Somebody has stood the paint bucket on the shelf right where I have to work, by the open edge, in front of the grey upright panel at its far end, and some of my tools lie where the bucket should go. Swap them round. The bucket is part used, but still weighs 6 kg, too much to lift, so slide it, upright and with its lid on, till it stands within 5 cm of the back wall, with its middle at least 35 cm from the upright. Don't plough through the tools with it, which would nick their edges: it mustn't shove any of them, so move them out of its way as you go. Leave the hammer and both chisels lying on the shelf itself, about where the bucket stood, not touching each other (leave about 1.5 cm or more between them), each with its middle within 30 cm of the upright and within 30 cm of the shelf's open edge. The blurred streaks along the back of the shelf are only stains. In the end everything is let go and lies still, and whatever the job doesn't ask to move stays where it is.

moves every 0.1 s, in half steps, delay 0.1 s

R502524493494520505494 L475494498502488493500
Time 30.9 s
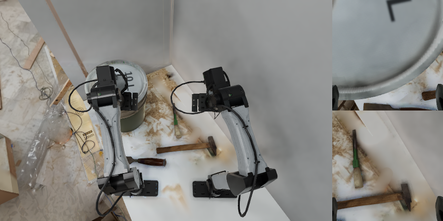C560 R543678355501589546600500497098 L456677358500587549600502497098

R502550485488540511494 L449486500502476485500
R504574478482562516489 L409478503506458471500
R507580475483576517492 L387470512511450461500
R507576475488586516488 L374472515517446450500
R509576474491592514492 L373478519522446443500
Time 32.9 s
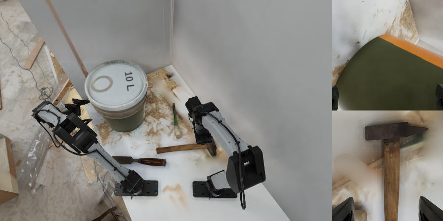C560 R543724339516599504511502401065 L404729380561553559507422563098

R506502489496500496500 L533534519504504475500
R505502490496500496500 L522516513505502482500
R505500493 L516506510505500485500
R504500496 L514494507505500488500
R506500498 L512492505504498489500
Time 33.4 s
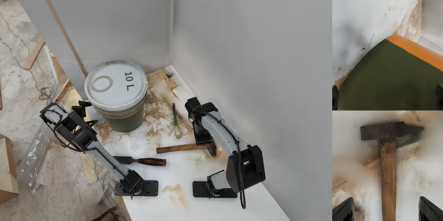C560 R543725338517599502510500400065 L408736382566548557503422563098

R506500500 L512494505504500489500
L512494505502500487500
L511494504501500489500
L510496502501500492500
L504494502
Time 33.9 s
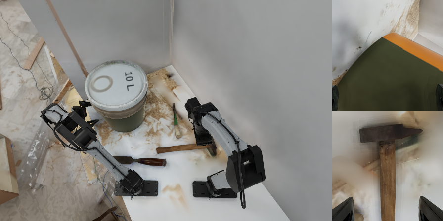C560 R543725337518598502510500400065 L409736383568545558500421562098

L500494500
L499496499
hold
hold
hold
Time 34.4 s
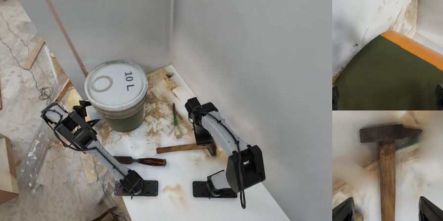C560 R543725337518598502510500400065 L409735383569544558499421561098

R497548500497498518500
R497596500495498534500
R493624501496498538500
R479618519506496537500
R468584536514492531500
R468556542517494522500
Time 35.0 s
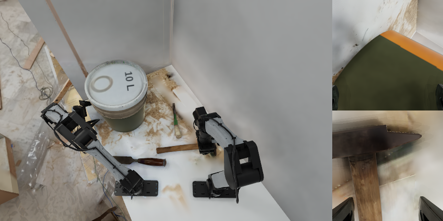C560 R546746332507600493509492401065 L409735383569544558499421561098

R474530539516496518500
R480520526509496513500
R483506523509498510500
R486502518508498509500
R488500511505500509500
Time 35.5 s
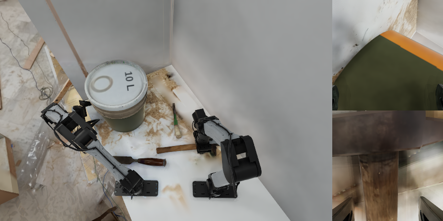C560 R544750336503600498511498401065 L409735383569544558499421561098

R490500509504500507500
R490498509504500507500
R490498509504500507500
R491498508504500507460
R493498507502500506460
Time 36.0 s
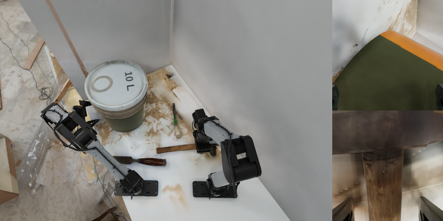C560 R544750337501600499511499401055 L409735383569544558499421561098

R496498504501500504460
R497498503501498501473
R497498503501498501473
R497498503501500501473
R499472501
R499446501
R491418492
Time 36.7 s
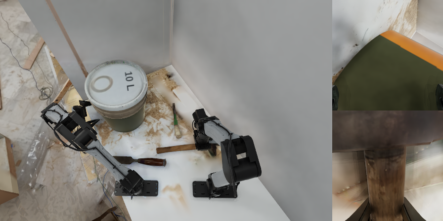C560 R543749336499600498511498401028 L409735383569544558499421561098

R485396489
R489416491
R494448487
R501476486496504496490
R502484490498504494490
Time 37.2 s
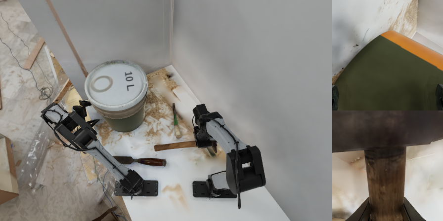C560 R541738335498600499512500401028 L409735383569544558499421561098

R499484499
R499484501
R501484504
R504486507
R504490507
